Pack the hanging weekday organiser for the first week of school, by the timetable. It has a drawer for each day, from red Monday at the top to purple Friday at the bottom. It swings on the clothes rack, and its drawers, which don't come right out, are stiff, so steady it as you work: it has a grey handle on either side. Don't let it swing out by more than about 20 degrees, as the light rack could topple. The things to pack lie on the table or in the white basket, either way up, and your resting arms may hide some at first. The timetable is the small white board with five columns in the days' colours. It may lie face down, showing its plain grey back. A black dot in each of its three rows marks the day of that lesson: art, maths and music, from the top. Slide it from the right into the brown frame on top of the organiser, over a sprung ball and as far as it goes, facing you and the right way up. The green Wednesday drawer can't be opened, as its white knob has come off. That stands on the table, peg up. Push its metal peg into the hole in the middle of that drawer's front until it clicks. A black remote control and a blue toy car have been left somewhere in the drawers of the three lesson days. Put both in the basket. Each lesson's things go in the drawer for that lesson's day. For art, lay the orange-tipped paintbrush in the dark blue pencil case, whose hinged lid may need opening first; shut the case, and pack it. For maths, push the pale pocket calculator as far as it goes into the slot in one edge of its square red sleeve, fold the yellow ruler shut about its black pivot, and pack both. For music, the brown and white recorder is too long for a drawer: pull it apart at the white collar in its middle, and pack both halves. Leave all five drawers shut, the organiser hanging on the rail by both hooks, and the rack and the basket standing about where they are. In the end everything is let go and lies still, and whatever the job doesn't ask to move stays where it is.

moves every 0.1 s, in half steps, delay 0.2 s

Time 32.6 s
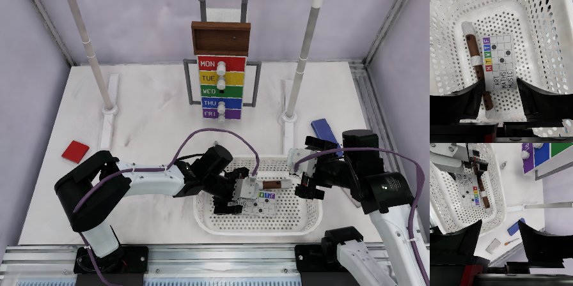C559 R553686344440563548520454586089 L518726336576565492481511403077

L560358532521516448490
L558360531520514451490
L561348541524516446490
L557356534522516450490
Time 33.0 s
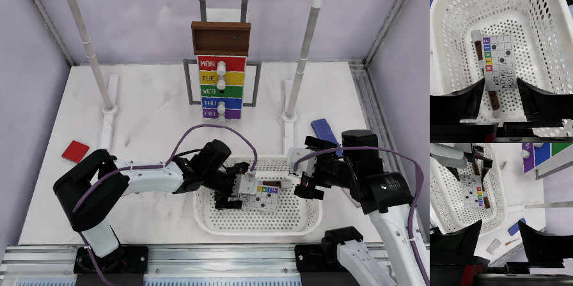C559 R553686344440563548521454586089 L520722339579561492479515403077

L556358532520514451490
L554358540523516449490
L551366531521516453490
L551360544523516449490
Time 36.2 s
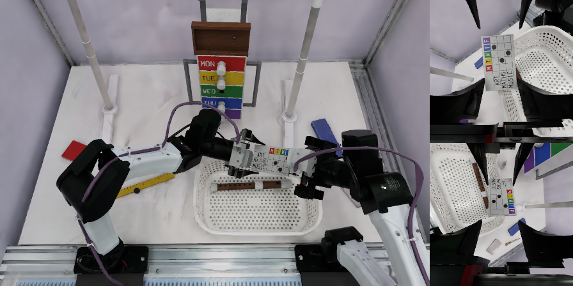C559 R553686344440563548521454586089 L531697355596526489478546414077

L498506501
L497506502
L498506501
L498506501
L498506501
L498506501
L498506501
L497504499
hold
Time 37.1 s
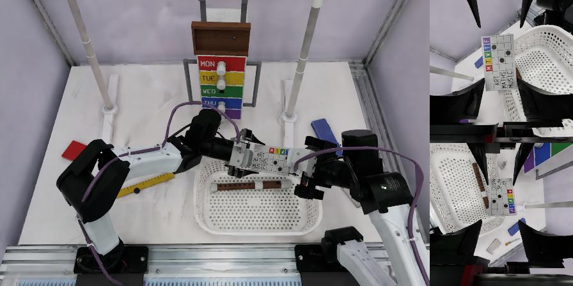C559 R553686344440563548521454586089 L531698356596526490478546414077

hold
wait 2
R493502509497498495500
R484502516495496487500
R481504523495498487500
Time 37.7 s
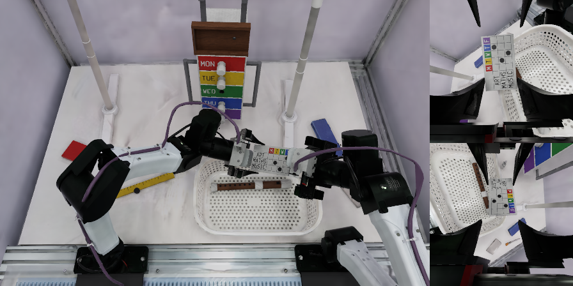C559 R553687344440563548521454586089 L531698356596526490478545414077

R483502531497502488500
R493488535503508494500
R493482535508508498500 L502498496
R490482531510508501500 L506494494
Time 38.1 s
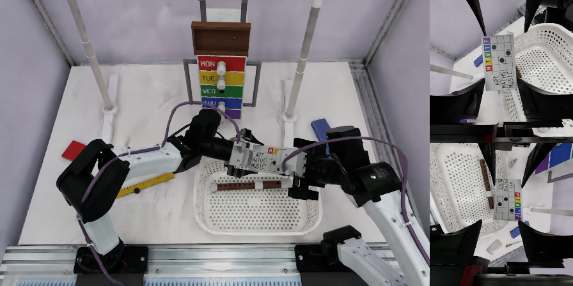C559 R550691344442571540512459590089 L530699356596528491479544413077

R487484533509506504500 L507494491
R484488532509506504500 L505494492
R485490530508506505500 L505494492
R487490526506504503500 L505494492
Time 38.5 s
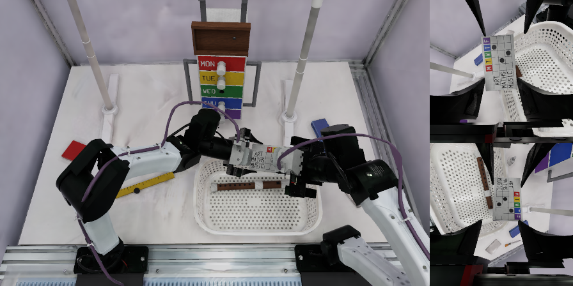C559 R549691345444572541513458590089 L530699357596528492480544413077

R490490522506504503500 L507492491502504496490
R492492521506502503500 L507492491502504496490
R493492520506502503500 L507492491502504496490
R493490520506502503500 L508492493502504496490
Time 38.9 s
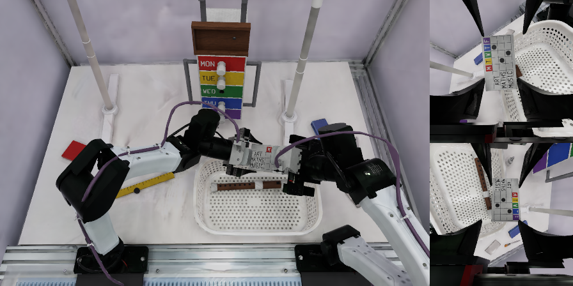C559 R548691346444571542514458590089 L529699357596528493480544413077

R492492518505502504500 L508492493
R494494513 L507492491
R495496508 L505492492
R500498496 L497502502
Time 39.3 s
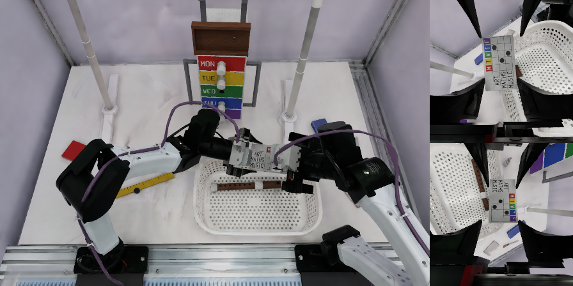C559 R548691349444570545515456588089 L530698357596527492480545413077

R502498492 L490514518497492506490
R502498492 L488520519496490509490
R502498492 L489520516496492509490
R502500492 L490520515496492509490
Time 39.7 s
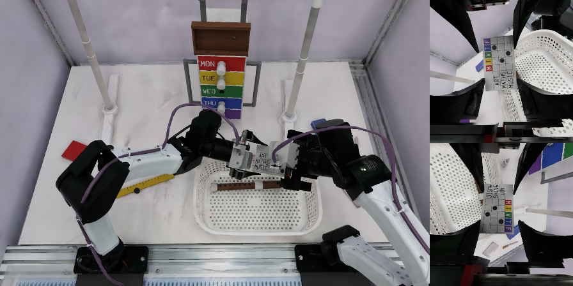C559 R547691350444570545515456588089 L532696354596523487477548415077

R501502495 L490518515495492508490
R501504495 L495512512497494506490
R502504496 L498506508
R502504496 L501500506
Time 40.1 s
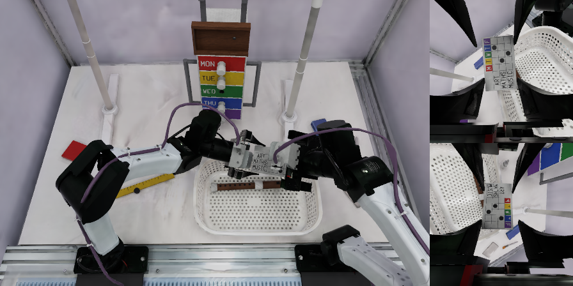C559 R547690349443569545516455588089 L531698355596526489478546414077

R501504497 L503496505
L505494504
L505492504
L504494502
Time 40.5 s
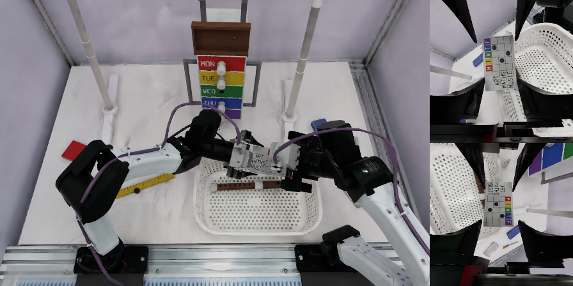C559 R547691349443570544515456589089 L530699355595528490478544413077

L503496501
hold
hold
R502506503
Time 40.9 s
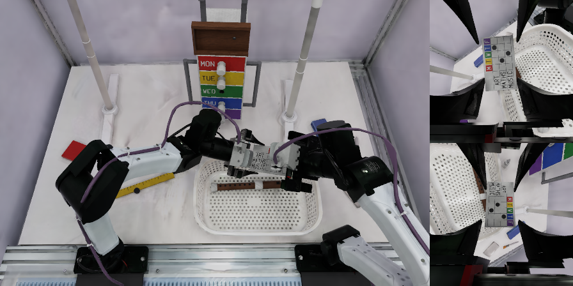C559 R547691349443570544515456589089 L531698356596527490478545413077

R504510507
R505514509501500497500
R502514508
R501508506
R500502507
R501500509506498499500
R501500509506498499500
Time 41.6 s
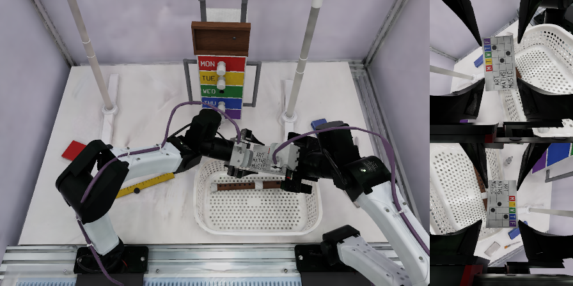C559 R548693349444571543515458590089 L531698356596527490478545413077

R501500509506498499500
R500498507
R500496507
R501496506
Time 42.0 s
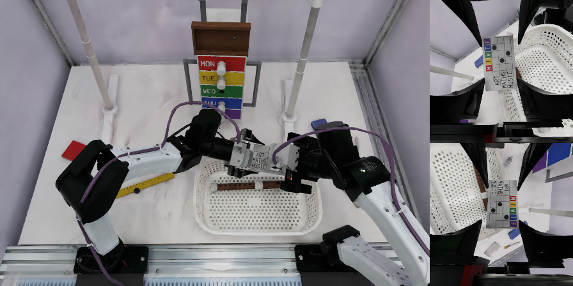C559 R548693349444571543515458589089 L531698356596527490478546414077

R502498503
hold
hold
hold
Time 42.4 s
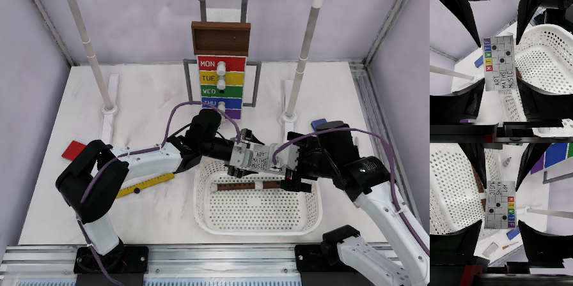C559 R547693350444570544514456589089 L531698356596527490478546414077

hold
R500500500498502501460
R500500500498502501460
R500500500500502500460
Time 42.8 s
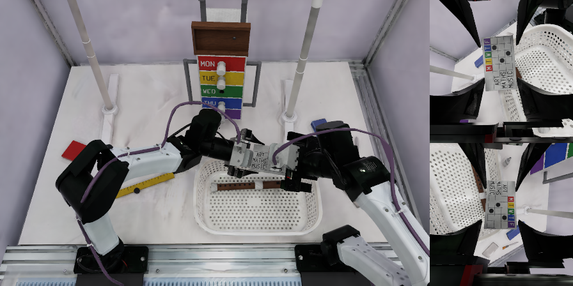C559 R547693350444570544514456588084 L531698356596527490478546414077

R501500497498500501460
R501500497498500501460
R501500497498500501460
hold
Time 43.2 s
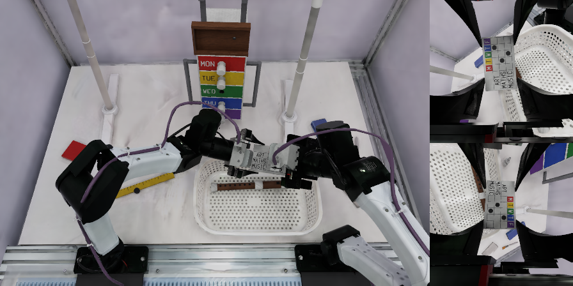C559 R548692350444570544514455588076 L531698356596527490478545414077

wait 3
L500502500500500500514
L500504500500500500514
L500502500500500500513
L499506498
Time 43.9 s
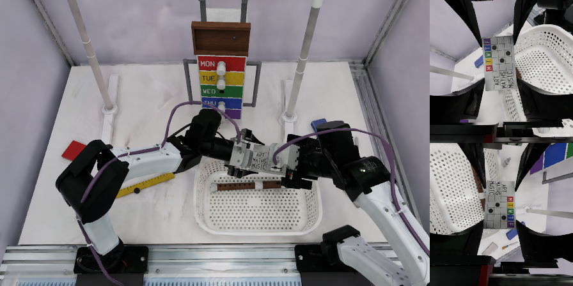C559 R548693350444570544514456588076 L531697356596527490478546414082

R496498500 L499508498
R495496503 L499508498
R495496503 L499508498
R497496502 L469498499497500502500
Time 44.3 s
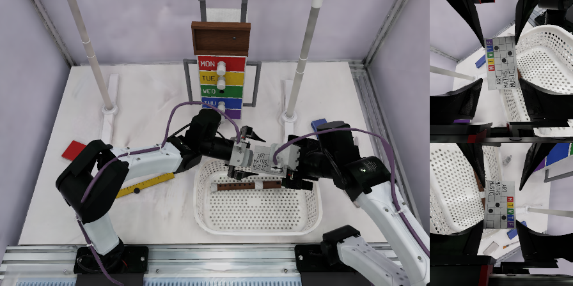C559 R548693349444571544514456589076 L531697356596526490479546414089

R497496502 L438490502494500501500
R498496504 L434490502492500502500
R497496502 L419476508488492500500
R498496504 L423460511487488498500
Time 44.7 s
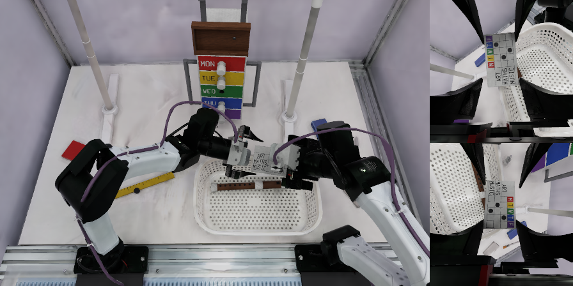C559 R548693349444571544515457589076 L528698357596527491479545413089

R498496504 L438468504487490498500
R494476517515496505490 L433468512483486498500
R492454533528490509490 L430472516478484499500
R492454533530490508490 L440482508478486499500
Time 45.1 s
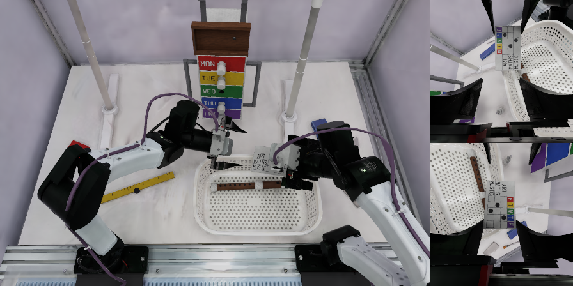C559 R548693350444571544515457589076 L518693362597525496485544411089

R493438544540486509490 L434476514478482499500
R494426550547484509490 L431472513477482497500
R498418555551484512490 L421468519475478496460
R498414555553484511490 L413464526472474496460
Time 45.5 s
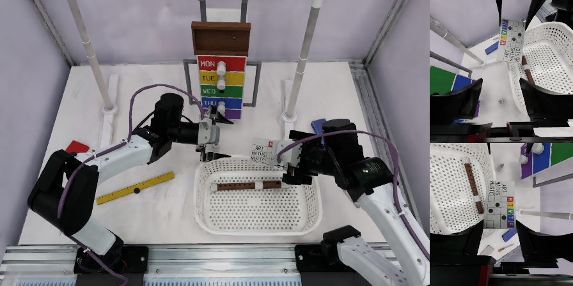C559 R547688353440563549515448584076 L509689367597523504494539408089

R494410552554482510490 L415466522472474496460
R492410549554480510490 L420466517471476494487
R493408548554480510490 L421464519473476493492
R495410547554482510490 L420460522474476492500
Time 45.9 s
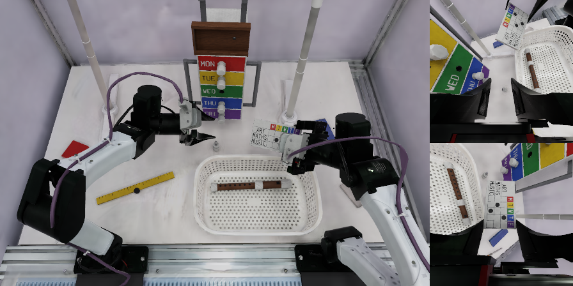C559 R548679361434548557515434574076 L496684374596522515508531405043

R498414543553482508490 L422454525474476492500
R497420541551482507490 L427446529476476491500
R500426539547484505490 L431440536479474492500
R501430537544484504490 L436440540481474491500
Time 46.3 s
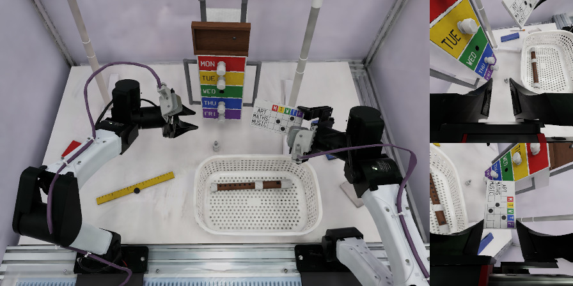C559 R548668367428531562516420558076 L484681380594521527522520405039

R501450525533488501490 L456454524483482491500
R503450524534488503490 L465456532483482491500
R504446523536490502490 L473462541482482492500
R508442530539490503490 L478458557482480492500
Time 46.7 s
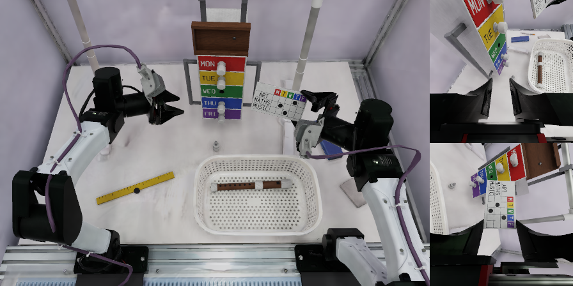C559 R548659372423517561516412545076 L474674387591520537535514407039

R509446532539492503490 L481464567480478493500
R508446533536492502490 L491476559480480493500
R508446533534492503490 L500484551481482495500
R509444534533492504490 L506490541484484496500
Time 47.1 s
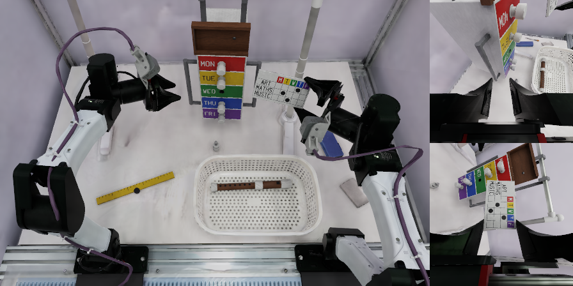C559 R549651376420505559516406530076 L472668395589518542541509409039

R511442535533494504490 L513492534487486498500
R510440536533496504490 L514494527490488499500
R511436538533496504490 L518494522490492499500
R509432539531498505490 L515494517492492498500
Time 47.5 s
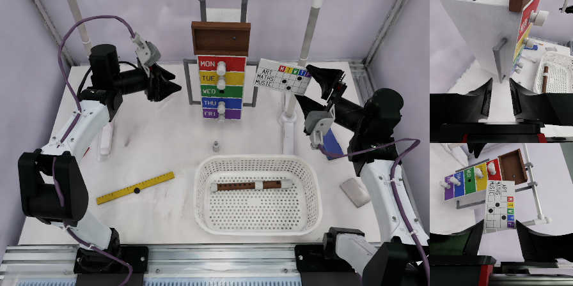C559 R549647382416496554517403519076 L472667402587519546546503411039

R512430540531500505490 L509492516495492499500
R509432532526502505490 L506494510495494499500
R505444527522502506490 L505490509497494499500
R501454525516504504490 L504490507
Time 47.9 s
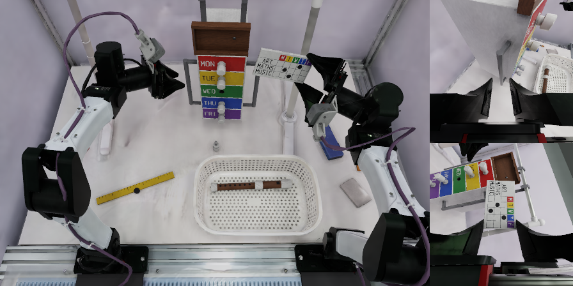C559 R549642387414489549518402510076 L474668404586520547548501412039

R498462524512506505490 L505490504
R498468524509506504490 L505488504
R496470525506508503490 L505488504
R496474528506508503490 L505490504
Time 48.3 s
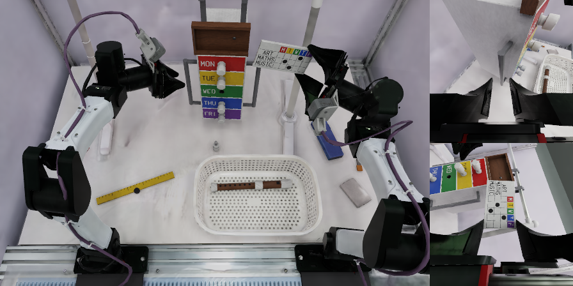C559 R549638390413485547518402503076 L474668405586520547548500412039

R498476529505510504490 L503494501
R504480526505512504490
R510482524505512504490
R513478522505514504490
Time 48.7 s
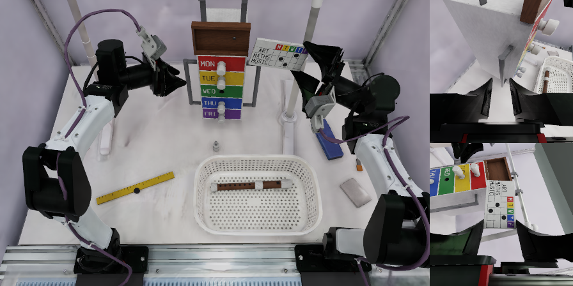C559 R546637390412485544518402503076 L475666405585520549550500413039

R513478522505514504490
R513478522505514504490
R512482521505514504490
R510492517500512504490
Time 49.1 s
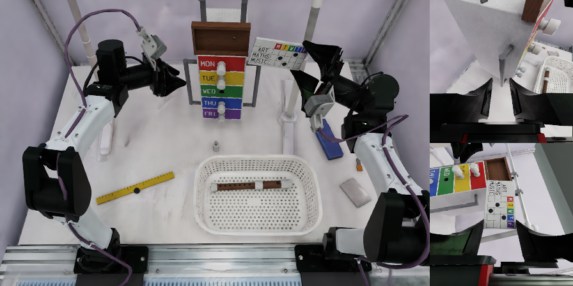C559 R546636391412484545518402502076 L475667405585521549550499413039

R508500514499508503490
R505502509
R502502503
hold
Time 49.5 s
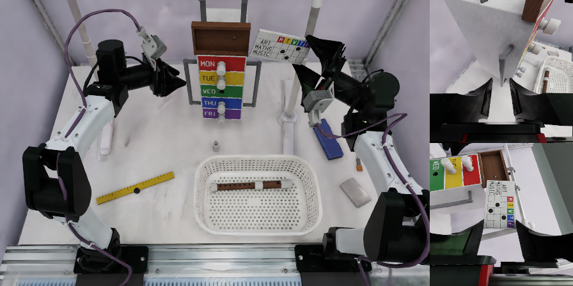C559 R548635393415482549520402499076 L475667405585521549550499413039

hold
R500498496
R500498496
R500498496
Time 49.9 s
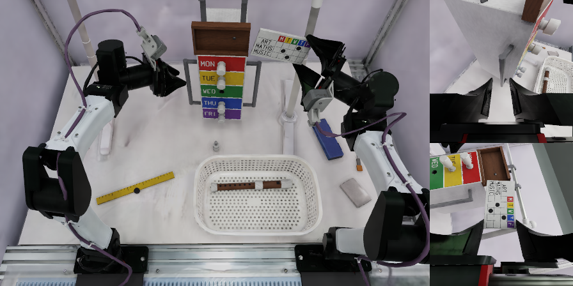C559 R548635394415482550520402500076 L475667405585521549550499413039

R498498497
R500498496
R498498497
R500498496
R493496500 L511498507
R488496503 L520500511
R484496505 L528500516
R483500507 L527502521500500500500
R490506511 L514506524
R496508516 L511514526
R499510522 L511514526
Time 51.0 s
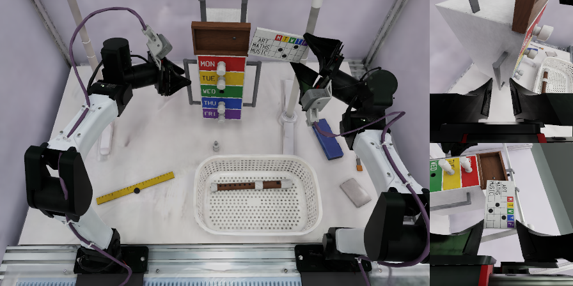C559 R546633393414482548520402498076 L479665405586520547548501412039

R498510524 L515514526
R497510523 L512510525
R500508519 L511510523
R501508513 L510508524
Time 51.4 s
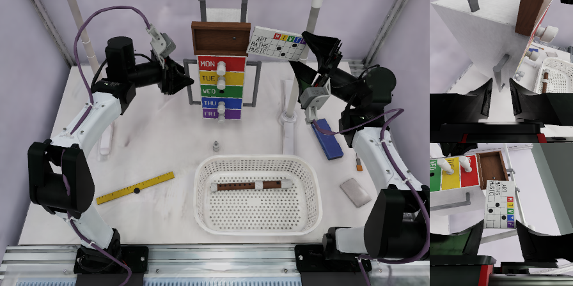C559 R545633395414482547519402498076 L481666406586521547548500412039

R502508511 L507506524
R502508511 L506508522
R502508511 L501506521500496500461
R502508511 L501506521500496500461
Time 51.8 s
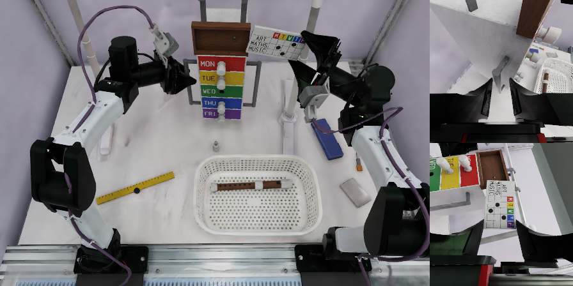C559 R545634395414482547519402499076 L482666407586521547548499412039

R501506509 L500506519500496500475
R500504504 L502506515502500499488
L503506512502500499488
L502504508502500499488
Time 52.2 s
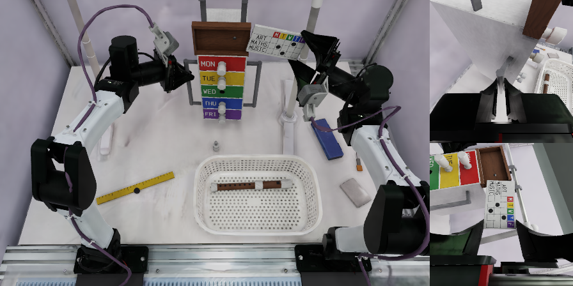C559 R545635397415482549520402500076 L482667408585521548549499413013

L502504503
hold
hold
hold
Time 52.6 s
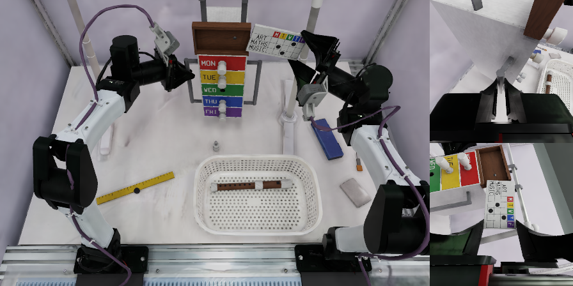C559 R545635397415483549520402500076 L482667409585520548549500413013

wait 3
R502500508503498498490
R505502516508500498490
R505502516508500498490
R504502511507498496490
R505496504506498499490
R504498502
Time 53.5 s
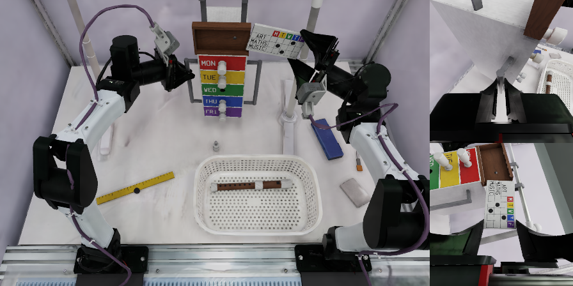C559 R545636399415483549520402499076 L482667409585520548549501413013

R502502499
R502508499
R502514499
R502516499
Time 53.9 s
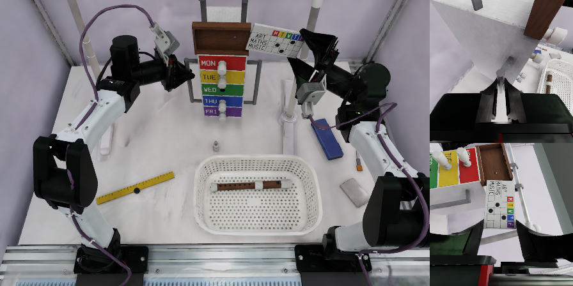C559 R545635399415482549519402497076 L482667409585520548549501413013

R500524500
R497530499
R497534499
R500536500
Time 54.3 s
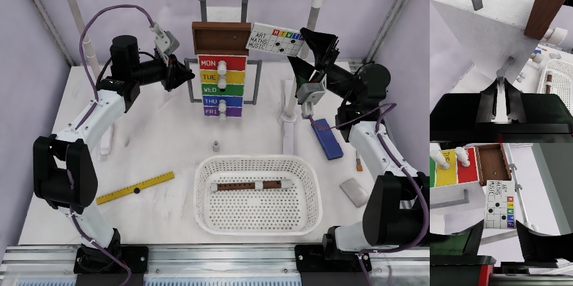C559 R545634399414481548519402495076 L482667409585520548549500413013

R501534502
R501530502
R501528502
R500528500
